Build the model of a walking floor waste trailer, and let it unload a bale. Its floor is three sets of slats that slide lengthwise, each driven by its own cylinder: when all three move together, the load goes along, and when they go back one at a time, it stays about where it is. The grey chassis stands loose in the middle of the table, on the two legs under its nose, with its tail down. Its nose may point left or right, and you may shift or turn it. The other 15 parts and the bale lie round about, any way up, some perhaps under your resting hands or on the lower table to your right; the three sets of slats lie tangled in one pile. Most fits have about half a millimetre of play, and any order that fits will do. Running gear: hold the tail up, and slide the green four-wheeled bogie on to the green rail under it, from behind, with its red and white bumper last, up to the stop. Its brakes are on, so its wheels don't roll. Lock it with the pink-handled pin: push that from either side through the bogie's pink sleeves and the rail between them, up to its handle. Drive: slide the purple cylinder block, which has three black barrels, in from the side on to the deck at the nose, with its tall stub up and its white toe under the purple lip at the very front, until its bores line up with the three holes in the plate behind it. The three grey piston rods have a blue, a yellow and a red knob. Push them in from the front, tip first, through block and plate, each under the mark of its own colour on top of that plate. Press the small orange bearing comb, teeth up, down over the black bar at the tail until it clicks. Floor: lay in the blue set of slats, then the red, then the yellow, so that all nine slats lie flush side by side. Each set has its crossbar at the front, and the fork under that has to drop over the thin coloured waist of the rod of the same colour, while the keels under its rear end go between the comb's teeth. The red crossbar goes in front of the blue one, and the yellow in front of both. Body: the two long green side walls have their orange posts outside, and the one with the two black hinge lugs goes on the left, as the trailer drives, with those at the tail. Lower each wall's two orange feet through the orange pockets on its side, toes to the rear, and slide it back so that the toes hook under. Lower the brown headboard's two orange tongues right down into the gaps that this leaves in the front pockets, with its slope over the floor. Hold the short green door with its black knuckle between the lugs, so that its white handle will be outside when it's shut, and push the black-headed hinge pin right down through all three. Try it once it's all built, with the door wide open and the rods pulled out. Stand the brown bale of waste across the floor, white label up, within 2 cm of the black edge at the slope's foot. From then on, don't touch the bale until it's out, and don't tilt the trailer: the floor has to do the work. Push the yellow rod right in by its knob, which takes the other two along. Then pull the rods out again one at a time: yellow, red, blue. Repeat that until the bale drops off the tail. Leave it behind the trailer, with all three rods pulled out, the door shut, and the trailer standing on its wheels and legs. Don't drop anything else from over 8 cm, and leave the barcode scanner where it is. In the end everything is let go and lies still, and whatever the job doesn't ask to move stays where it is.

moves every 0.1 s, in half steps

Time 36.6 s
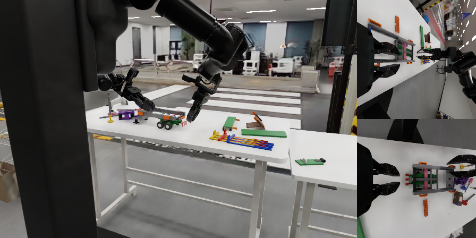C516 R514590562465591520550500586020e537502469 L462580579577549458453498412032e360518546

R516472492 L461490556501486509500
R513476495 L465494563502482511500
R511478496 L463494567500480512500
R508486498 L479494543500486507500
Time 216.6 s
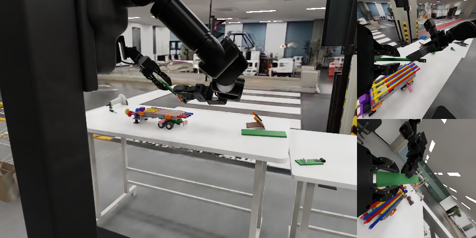C516 R495555567413507549542562566046e530512462 L486551573568570521434571475015e358509556

L501498502500500500478
L500500500501500502491
L500502500501500502491
L500500500500500500491
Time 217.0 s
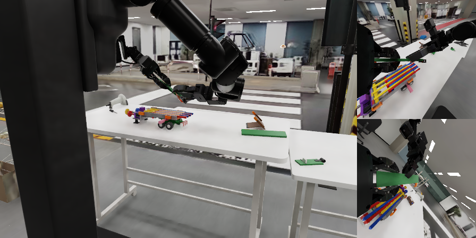C516 R495555566413507549542562566046e530512462 L487551573568570521434571475009e358509556

hold
hold
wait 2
R500500500500500500515
R500500500500500500515
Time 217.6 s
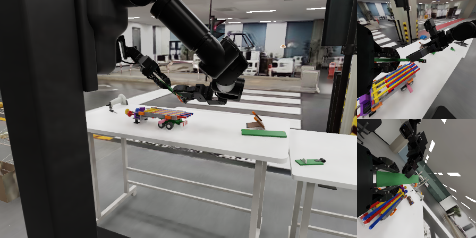C516 R495555567413507549542562566049e530512462 L487551573568570521434571475009e358509556

R500500500500500500514
R500500500500500500506
hold
hold
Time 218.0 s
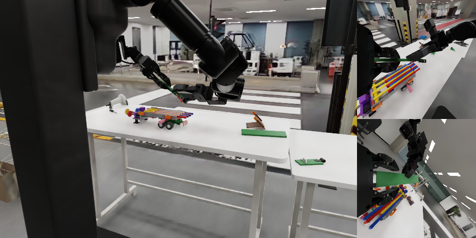C516 R495555567413507549542562566059e530511462 L487551573568570521434571475009e358509556

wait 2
R523498488
R542496477
R536500483
R527500486
